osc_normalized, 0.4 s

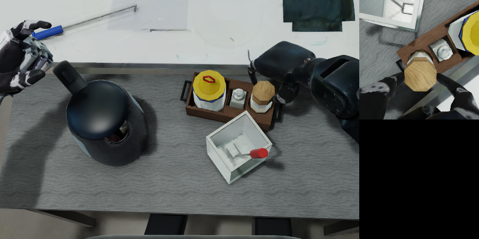R 477 -90 35, -11 9 -99, 68 73 -1, 41, tips -1 95 169, -4 156 182, -10 98 117, -31 99 119, -48 100 120. L 429 257 291, -21 -89 40, 96 -11 25, 61, tips -8 102 160, -6 183 166, 8 110 110, 33 113 109, 41 115 111. Camera 148 -3 849, 31 9 -95, 5 -100 -8

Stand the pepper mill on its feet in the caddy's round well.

[0.000, 0.000, -0.063, 0.000, 0.000, 0.000, 1.00, 0.000, 0.000, 0.000, 0.000, 0.000, 0.000, 0.000, 0.000, 0.000, 0.000, 0.000, 0.000, 0.000, 0.000, 0.000, 0.000, 0.000, 0.000, 0.000, 0.000, 0.000, -0.49, 0.000, 0.000, 0.000, 0.000, 0.000, 0.000, 0.000, 0.000, 0.000, 0.000, 0.000, 0.000, 0.000, 0.000, 0.000]
